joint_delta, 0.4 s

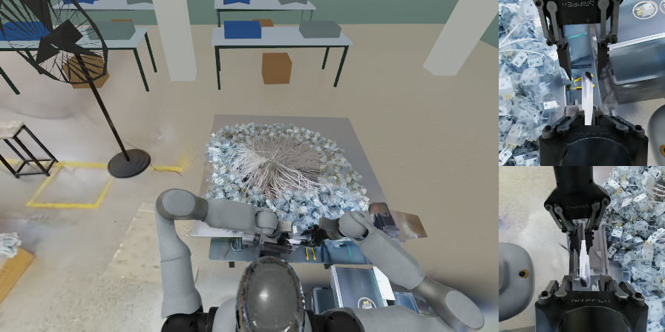R joints -142 -9 111 121 38 -38 -59, 385 -206 257, 22 47 -86, 97 -17 16, 41. L joints 125 76 -87 -108 -92 32 9, 393 -153 227, 17 -46 -87, -96 12 -25, 14. Camera -129 46 1280, 69 0 -72, 2 -100 2

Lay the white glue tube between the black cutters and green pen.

R479475486498505503533501 L500500500500500500500486
